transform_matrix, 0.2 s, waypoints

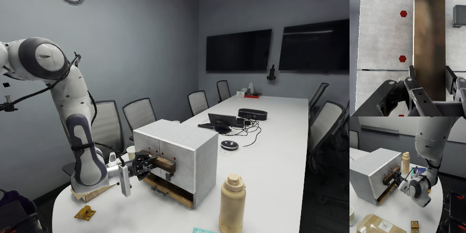R 620 -126 213, 85 -53 -1, -1 0 -100, 43. Camera 64 -586 664, 81 50 -30, 51 -86 -3
matrix: -0.531 -0.013 0.848 0.620 -0.848 -0.004 -0.531 -0.126 0.010 -1.000 -0.009 0.213; gripper: 0.043

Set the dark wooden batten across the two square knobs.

matrix: -0.534 -0.017 0.845 0.628 -0.846 0.000 -0.534 -0.132 0.009 -1.000 -0.014 0.193; gripper: 0.003
